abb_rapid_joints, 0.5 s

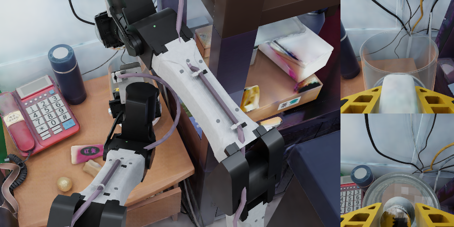R joints 14 106 118 -48 8 5, 503 -44 351, 81 7 -58, 9 -100 0, 30. L joints -30 95 56 17 -19 -13, 448 -49 193, 92 -15 -36, -13 -99 8, 26. Camera -98 55 916, 52 -19 -83, -34 -94 0
T_ROB_R: MoveAbsJ [14.0,106.1,118.3,-48.0,7.7,5.0], vmax, fine, tool0;
T_ROB_R: g_MoveTo 30.4;
T_ROB_L: MoveAbsJ [-30.5,95.1,56.1,16.6,-19.1,-12.9], vmax, fine, tool0;
T_ROB_L: g_MoveTo 25.9;

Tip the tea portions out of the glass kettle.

T_ROB_R: g_MoveTo 0.0;
T_ROB_L: MoveAbsJ [-32.3,98.6,59.6,21.1,-27.7,-9.2], vmax, fine, tool0;
T_ROB_L: g_MoveTo 0.0;
